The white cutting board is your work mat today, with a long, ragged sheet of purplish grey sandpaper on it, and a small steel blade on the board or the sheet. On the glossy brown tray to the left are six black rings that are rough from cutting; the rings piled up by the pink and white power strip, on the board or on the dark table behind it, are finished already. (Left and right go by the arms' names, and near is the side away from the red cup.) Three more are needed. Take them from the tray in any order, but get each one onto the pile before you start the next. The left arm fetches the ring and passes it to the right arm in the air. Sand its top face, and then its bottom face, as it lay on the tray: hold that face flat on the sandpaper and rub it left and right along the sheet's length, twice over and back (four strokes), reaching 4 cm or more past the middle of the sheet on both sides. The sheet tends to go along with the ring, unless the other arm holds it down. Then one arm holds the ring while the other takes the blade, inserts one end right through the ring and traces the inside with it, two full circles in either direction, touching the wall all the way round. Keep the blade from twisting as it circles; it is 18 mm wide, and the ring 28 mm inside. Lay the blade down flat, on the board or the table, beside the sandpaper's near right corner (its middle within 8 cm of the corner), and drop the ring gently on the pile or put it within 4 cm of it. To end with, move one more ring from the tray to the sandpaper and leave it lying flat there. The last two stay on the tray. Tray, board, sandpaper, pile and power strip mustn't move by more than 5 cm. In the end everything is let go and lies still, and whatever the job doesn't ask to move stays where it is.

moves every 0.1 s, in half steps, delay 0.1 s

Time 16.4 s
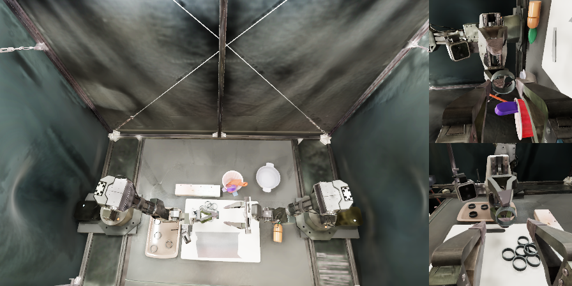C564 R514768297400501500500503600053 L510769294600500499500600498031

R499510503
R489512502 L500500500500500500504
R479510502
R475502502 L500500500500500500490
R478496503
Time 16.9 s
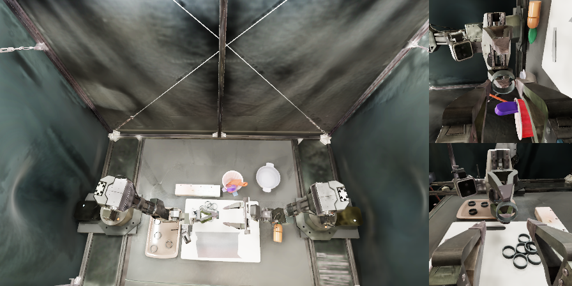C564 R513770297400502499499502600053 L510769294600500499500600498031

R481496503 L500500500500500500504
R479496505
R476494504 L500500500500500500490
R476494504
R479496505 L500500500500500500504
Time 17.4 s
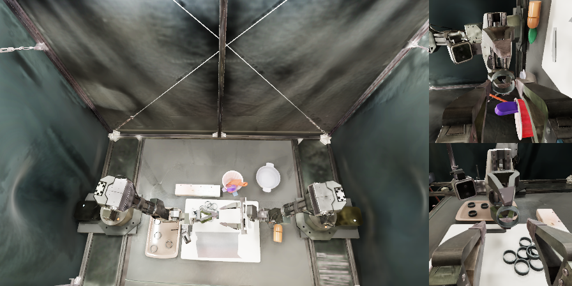C564 R510771296400502499499502600053 L510769294600500499500600498031

R483494504
R489494505 L500500500500500500490
R492494503
R493496504 L500500500500500500504
R493496504
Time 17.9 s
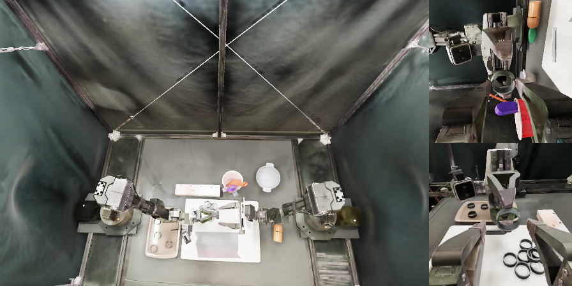C564 R508770296400502499499502600053 L510769294600500499500600498031

R496496505 L500500500500500500490
R497496502
L500500500500500500504
hold
L500500500500500500490
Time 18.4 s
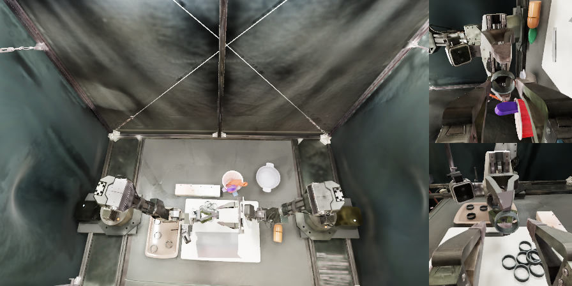C564 R507770297400502500500502600053 L510769294600500499500600498031

hold
R503498501 L500500500500500500504
R504498502
R503496501 L500500500500500500490
hold
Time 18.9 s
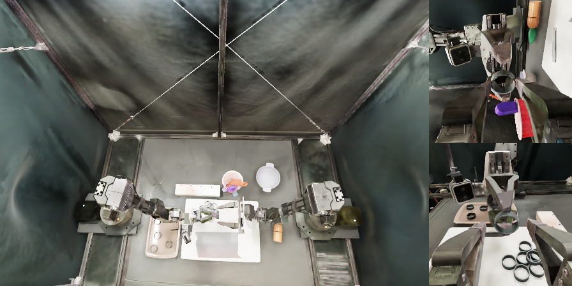C564 R507770297400502500500502600053 L510769294600500499500600498031

R504498499 L500500500500500500504
R503498498
L500500500500500500490
hold
L500500500500500500504
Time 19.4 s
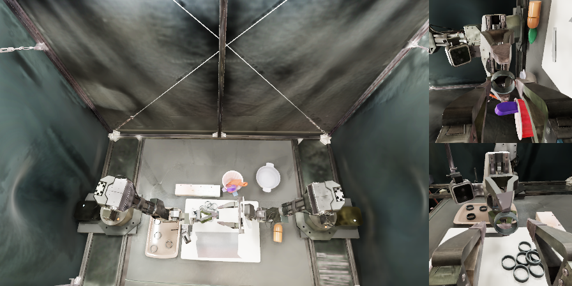C564 R507770297400502500500502600053 L510769294600500499500600498031

hold
L500500500500500500490
hold
R500498500498500501461 L500500500500500500504
R500498500498500501461
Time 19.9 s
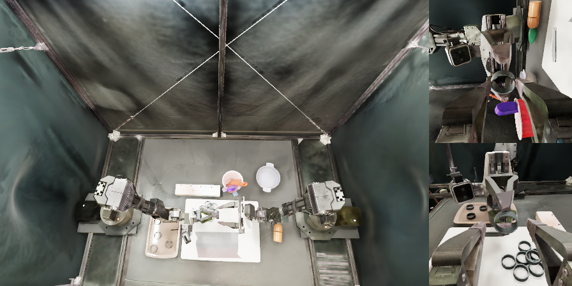C564 R508770297400502500500502600046 L510769294600500499500600498031

R500498500500500500475 L500500500500500500490
R500500500500500500484
R500500500500500500484 L500500500500500500504
R500500500500500500484
L500500500500500500514
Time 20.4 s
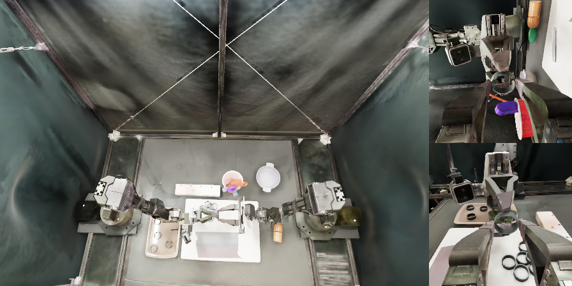C564 R508770297400501500500503600031 L510769294600500499500600497031

L500500500500500500512
L500500500500500500508
hold
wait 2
L487500499
L476500500
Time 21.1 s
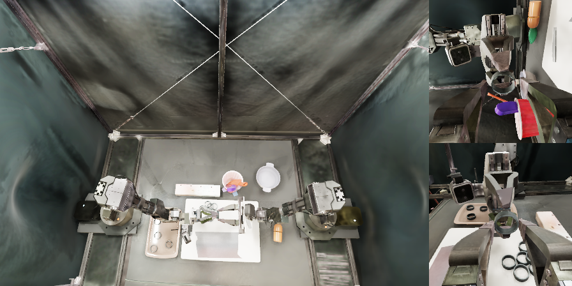C564 R508770297400501500500503600031 L510769294600500499500600497042

R501504497505500497490 L455502497497500502500
R501506494507498493490 L441504494492500503500
R505514489518496483490 L447514482481504508500
R506520484527494475490 L461522474471504510500
R509524477530490470490 L471530471462504516460
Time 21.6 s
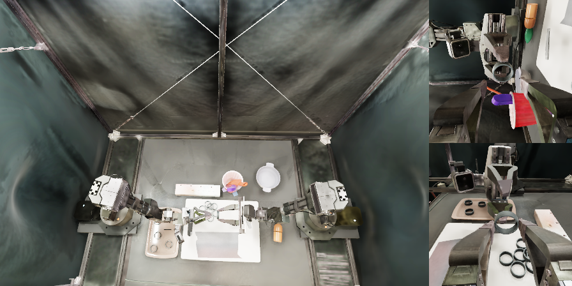C564 R508771297400508500499496600031 L502770294600501499499599490042

R510528476531486467490 L473534467459504518460
R512528475533484466490 L473534467457502519472
R510528476534484468490 L473536467457502519492
R507524474533482470490 L475536466457500519500
R504522473532482472490 L473538467458500521500
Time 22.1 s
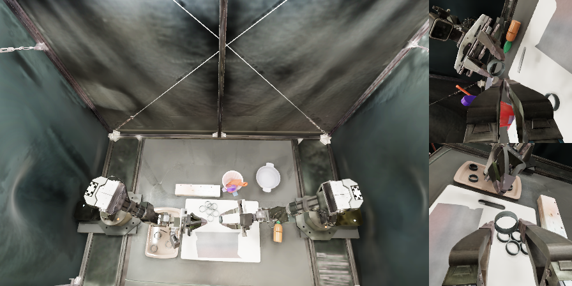C564 R511776293406533495486474595031 L498776287599512496487590458000

R503520476532480472490 L473538467458498521500
R503518476532478472490 L472538466460498520500
R503518476532476472490 L473538467460496520500
R502518474529476471490 L473538467460496522500
R502516474527476472490 L472540468460496522500
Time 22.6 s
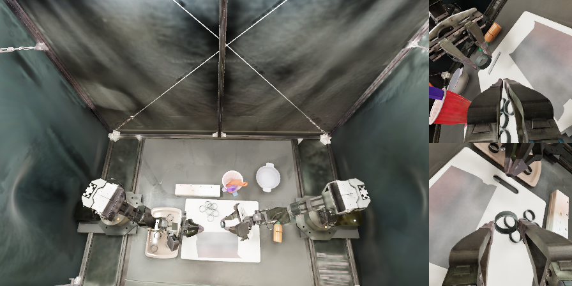C564 R514782289417555492464458583031 L494782280597524494478569430000

R503516476527474472490 L473538467460494522500
R502514477527472472490 L472540466461494521500
R502514477527472472490 L473540467462492523500
R502516477525472473490 L473540467462492523500
R503522476524470472490 L473542467462490523500
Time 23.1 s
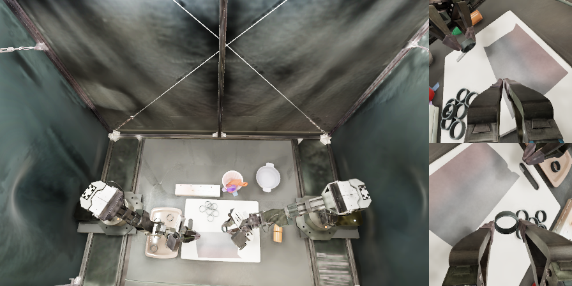C564 R515785285433573490439453564031 L490789274593536490476538411000

R504522478523470470490 L475540466464490522500
R506524477522470468490 L477538465465488523500
R504520478520470469490 L480536467467488522500
R504520478519470468490 L482536469470488520500
R503520479518468469490 L485534478480494513500
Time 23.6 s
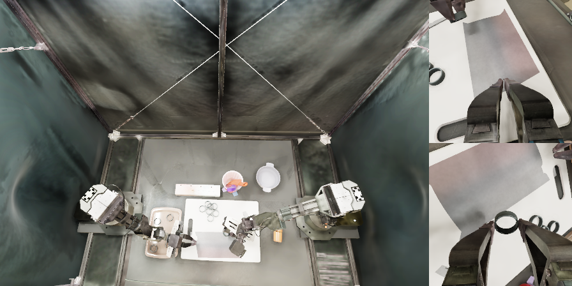C564 R517790281453588491417460539031 L485797268587548488483507402000

R504518478518468469490 L489532483489498509500
R504518478516468470490 L493528490
R506520477515466468490 L497524492
R505518479515466468490 L497520495
R507516478514466467490 L497514495
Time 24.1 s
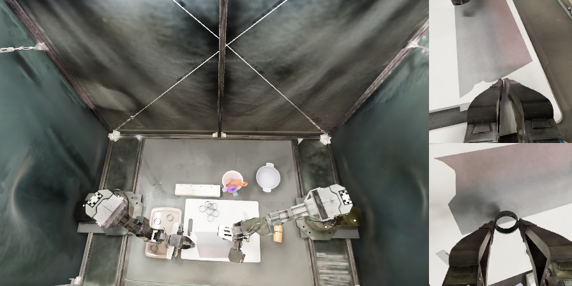C564 R519794278477597495403478513031 L484802266585551487487498401000

R505516479512468468490 L495512496
R505514479509470470490 L493514497
R504516485507478478490 L493512497
R501516490504486488490 L492514498
R498512489501490494490 L492512498
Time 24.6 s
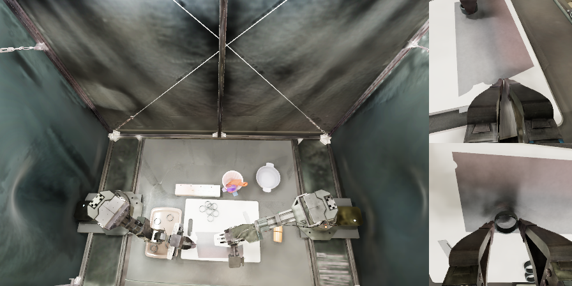C564 R521799275498600500400498493031 L485802266586550487486498401000

R496510491501494497490 L492512498
R496512493 L492510498
R496510493 L492510498
R496508493 L493510497
R496510493 L493510497
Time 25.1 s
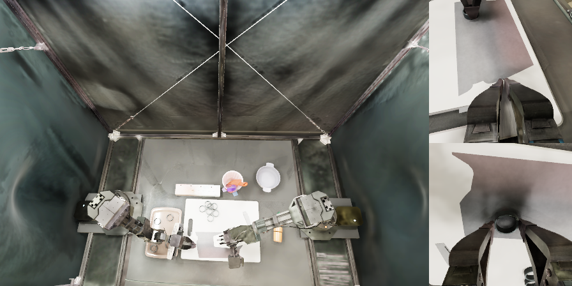C564 R521801274500600500400500491031 L485802266586550487486498401000

R496510493 L493510497
R496508493 L493510497
R496508493 L493510497
R496508493 L493510497
R496508493 L493510497
R496508493 L493510497
R496508493 L493510497
R496508493 L493510497
R496508493 L493510497
R496508493 L493510497
R496508493 L493510497
R496508493 L493510497
R496508493 L493510497
R490502492 L493510497
R484496491 L493510497
R469498490 L493510497
R459496489 L493510497
R452498489 L493510497
R448496491 L493510497
R447498492 L493510497
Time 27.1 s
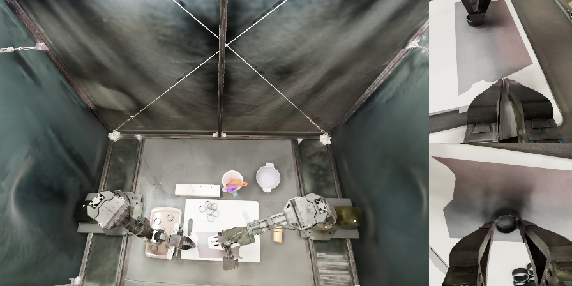C564 R514801273500600500400500490031 L485802266586550487486498401000

R446496491 L493510497
R445498494 L493510497
R443496495 L493510497
R443498495 L493510497
R445498496 L493510497
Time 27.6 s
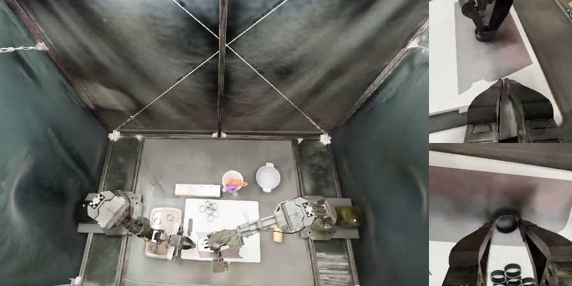C564 R504801270501600500401501490031 L485802266586550487486498401000

R443496497 L493510497
R443496497 L493510497
R446496498 L493510497
R450498497 L493510497
R458496499 L493508497
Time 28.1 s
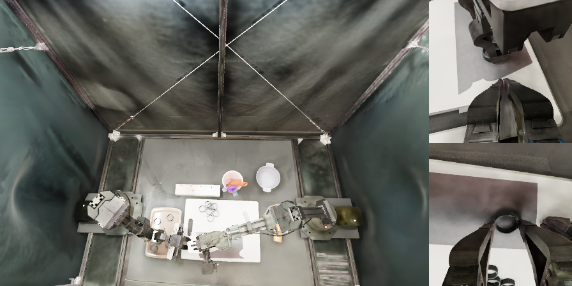C564 R493801269501600500401501489031 L485802266586550487486498401000

R467496501 L493508497
R478498503 L493510497
R488500503 L493510497
R496498505 L493508497
R502502506 L493508497
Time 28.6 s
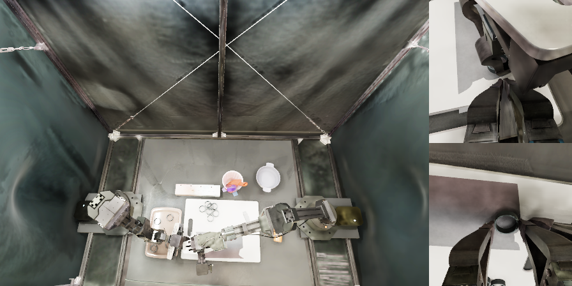C564 R489801268501600500401501489031 L485802266586550487486498401000

R517504508 L493510497
R531506510 L493510497
R548504511 L493508497
R561504512 L493508497
R570504511 L493508497
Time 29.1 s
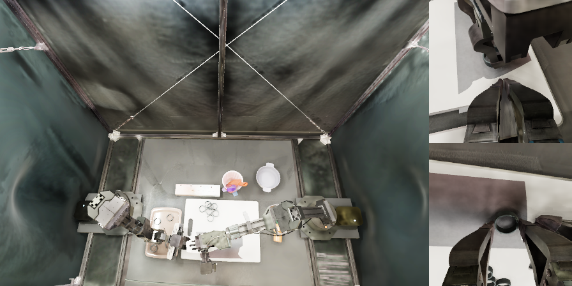C564 R493801269498600500401497489031 L485802266586550487486498401000

R572504510 L493510497
R572506510 L493508497
R572504507 L493508497
R573504504 L493508497
R572504503 L493510497
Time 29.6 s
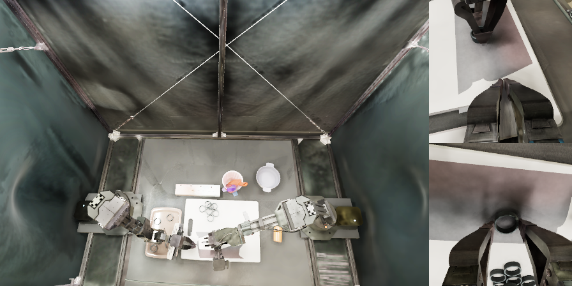C564 R506801272498600500401498490031 L485802266586550487486498401000

R569504502 L492510498
R567504503 L492510498
R557504503 L492510498
R548504499 L492510498
R527500497 L492510498
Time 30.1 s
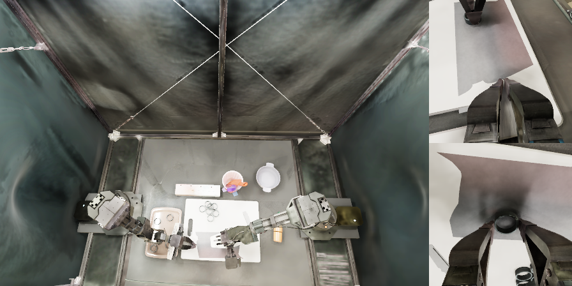C564 R518801274498600500401498490031 L485802266586550487486498401000

R508498494 L492510498
R487496492 L492510498
R474496491 L492510498
R455496487 L492510498
R449496489 L492510498
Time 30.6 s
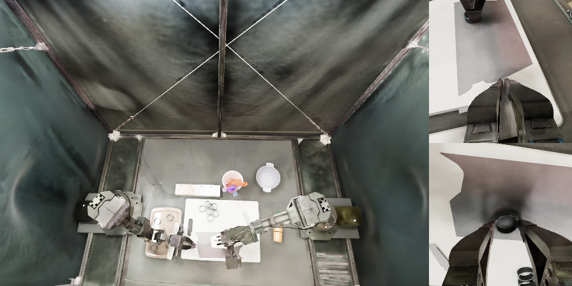C564 R517801274500600501401500490031 L485802266586550487486498401000

R444496489 L492510498
R444496492 L492510498
R443496490 L492510498
R444496492 L492510498
R443496495 L492510498
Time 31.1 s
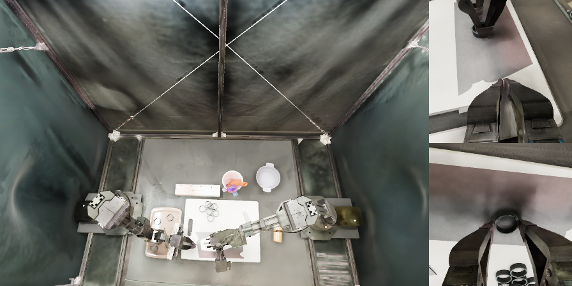C564 R506801271500600501401501489031 L485802266586550487486498401000

R443496495 L492510498
R443496495 L492510498
R447496497 L492510498
R460496498 L492510498
R467496501 L492510498
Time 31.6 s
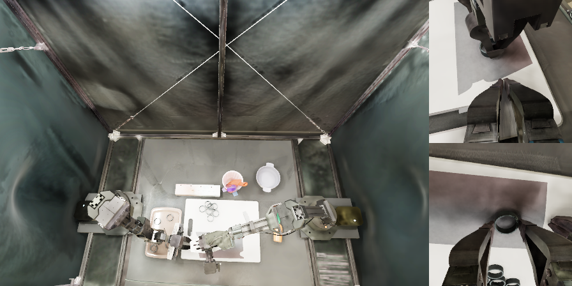C564 R496801269501600501401501489031 L485802266586550487486498401000

R471496500 L492510498
R474496501 L492510498
R474496501 L492510498
R478496500 L492510498
R482496502 L492510498
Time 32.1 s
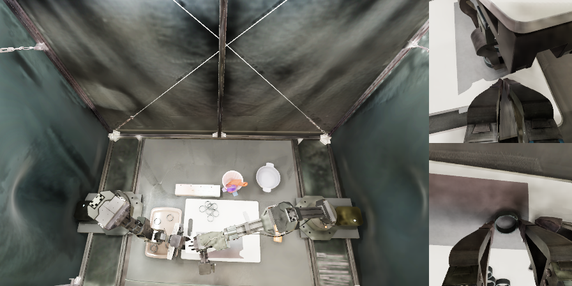C564 R491801268501600501401501489031 L485802266586550487486498401000

R479494502 L492510498
R481496501 L492510498
R487498502 L492510498
R491498504 L492510498
R493496504 L492510498
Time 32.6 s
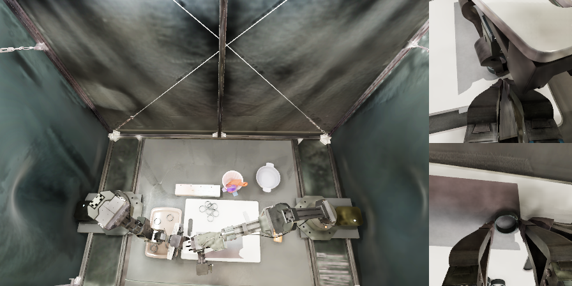C564 R489801268501600501401501489031 L485802266586550487486498401000

R493498504 L492510498
R493498504 L492510498
R493496504 L492510498
R495498503 L492510498
R498498504 L492510498
L492510498
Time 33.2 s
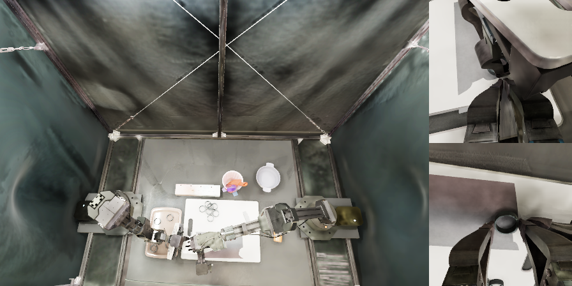C564 R488801268501600500401501489031 L485802266586550487486498401000

R498498504 L492510498
R498498504 L492510498
R498498504 L492510498
L492510498
L492510498
L492510498
L492510498
L492510498
L492510498
R504500502 L492510498
R507502503 L492510498
R523504502 L492510498
R538506506 L492510498
R554504509 L492510498
R567504506 L492510498
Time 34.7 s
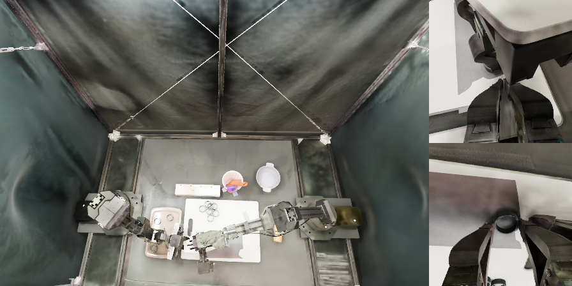C564 R489801269498600500401498489031 L485802266586550487486498401000

R573504501 L492510498
R577506499 L492510498
R578506498 L492510498
R579504495 L492510498
R579506492 L492510498
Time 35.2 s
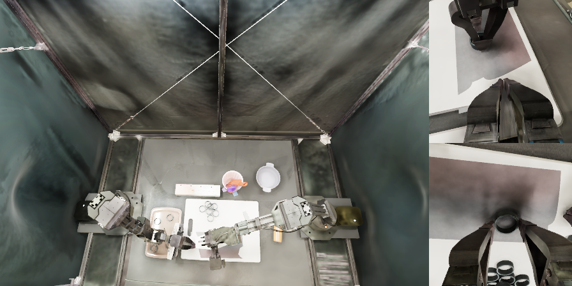C564 R502801273498600500401498490031 L485802266586550487486498401000

R580506494 L492510498
R577506492 L492510498
R576506488 L492510498
R566506487 L492510498
R558506485 L492510498
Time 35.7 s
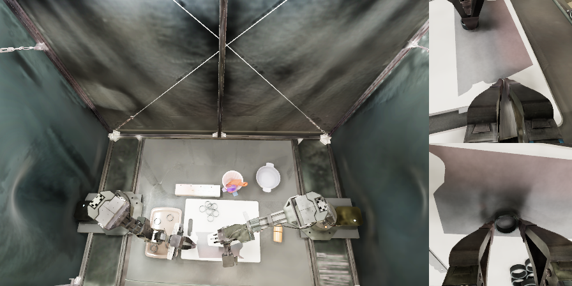C564 R515801276498600500400498490031 L485802266586549487486498401000

R542508484 L492510498
R529506483 L492510498
R522496483 L492498498
R521486481 L492488498
R518468483498498501490 L494474502501502502500
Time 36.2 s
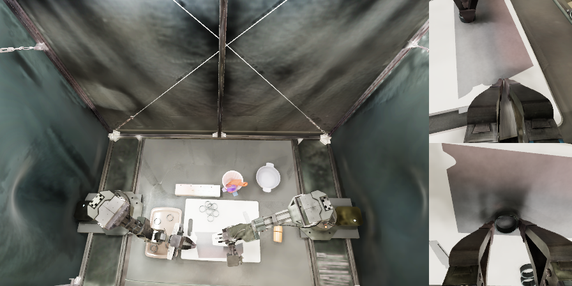C564 R519801276499600500400499490031 L485802266585550487486498401000

R512458485497498509490 L498458504501500497500
R507462493493500522490 L506454516501498490540
R503472498491500533490 L511458524499494488540
R501476504489502541490 L518460534499494484540
R500478507490502543490 L523458538498492482522
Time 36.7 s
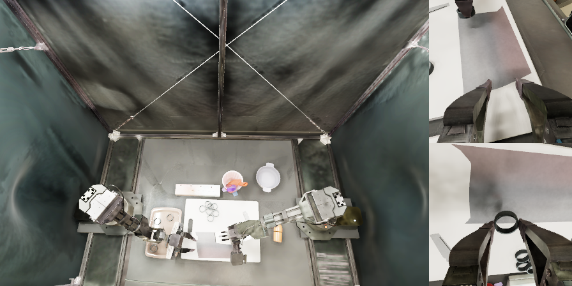C564 R518792277483598496402482492031 L486796267586549487486499401036

R498480508490502543490 L524456539499492481509
R498480508490502543490 L523456538498492482500
R498480511491502544490 L521456539497492481500
R498482511491504544490 L522456540497492481500
R498482511493504543490 L521458539498492479500
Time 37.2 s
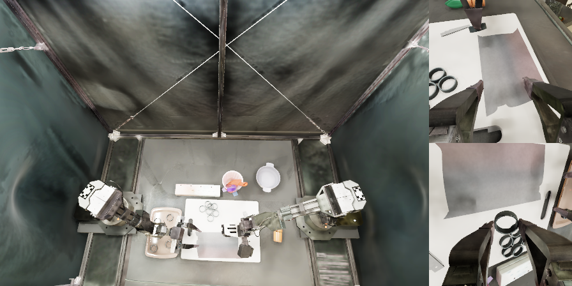C564 R516786281449586491414449497031 L491789274592538490490499400051

R499482510493502543490 L521456539498492479500
R497480509495502542490 L520454537498494479500
R498482511496504544490 L521456539498492479500
R497482514496506544490 L521454539498492479500
R497480517496508544490 L523452538498492479500
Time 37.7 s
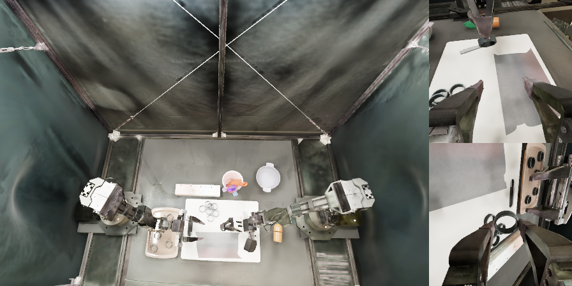C564 R513778286422561490438421501031 L495782281596527494494499400051

R497480517497506543490 L523452538498494479500
R497482517497506543490 L526448535497494478500
R498486516499506542490 L527446537499494477500
R497488514501504540490 L527448537499494477500
R497488514503504541490 L526450535499494477500
